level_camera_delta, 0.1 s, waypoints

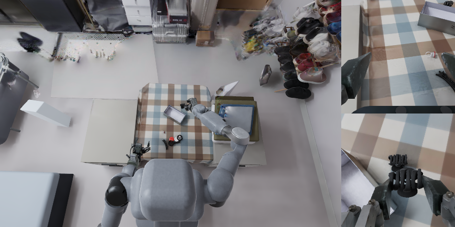R 171 1382 577, -18 86 48, 94 0 34, 43. L -192 1298 253, 17 55 82, 98 -1 -19, 88. Camera 1528, 1 94 34, 100 -1 0

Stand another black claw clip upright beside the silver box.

R509570507499499498489
